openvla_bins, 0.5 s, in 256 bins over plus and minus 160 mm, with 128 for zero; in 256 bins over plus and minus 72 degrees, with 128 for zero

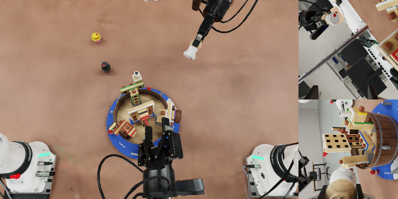R 169 -198 635, -49 87 10, 17 -1 98, 42. L 20 67 467, -2 -87 49, -61 40 68, 69. Camera 849, 0 -32 -95

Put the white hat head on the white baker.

106 156 73 115 106 123 8 157 66 146 136 167 142 201
